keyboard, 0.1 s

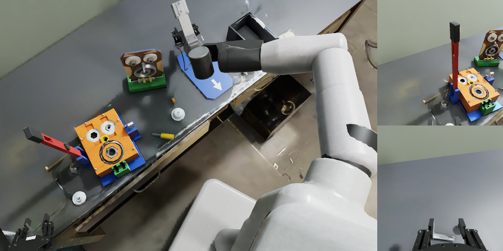R -20 871 650, -22 52 82, 94 -11 32, 41. L -358 735 5, -16 50 85, 98 0 19, 38. Camera 965, 0 95 32, 100 0 0

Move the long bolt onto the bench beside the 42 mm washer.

R> d3 f9 s8 k4 e2 j1 x1 L> x1
